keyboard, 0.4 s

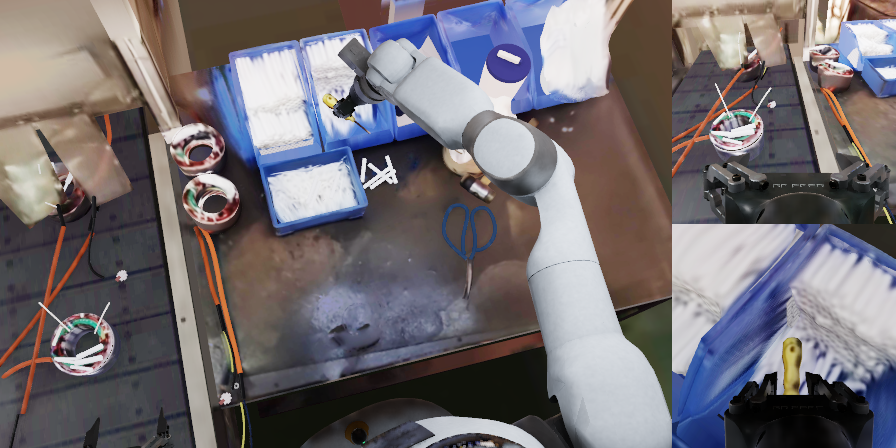R 10 1225 708, -31 91 27, 65 0 76, 34. L -339 1086 57, -14 59 80, 99 2 16, 102. Camera 1253, 0 94 34, 100 0 0

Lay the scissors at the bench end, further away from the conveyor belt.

R> r24 s5
